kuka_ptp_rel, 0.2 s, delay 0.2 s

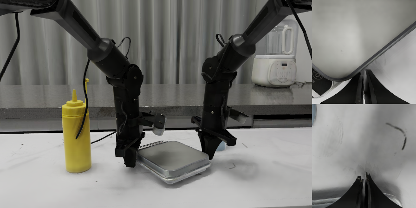R joints 25 105 -62 1 45 93, 308 -141 26, 6 7 -100, -92 -39 -9, 0. L joints -39 111 -68 3 44 58, 290 62 19, 12 -3 -99, -97 19 -12, 0. Camera -285 19 291, 98 -4 -21, -4 -100 0

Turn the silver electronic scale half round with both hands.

R: PTP_REL {A1 0.67, A2 -1.11, A3 1.54, A4 0.64, A5 -0.10, A6 3.19}
L: PTP_REL {A1 0.97, A2 0.46, A3 -0.66, A4 -1.04, A5 -0.39, A6 5.19}
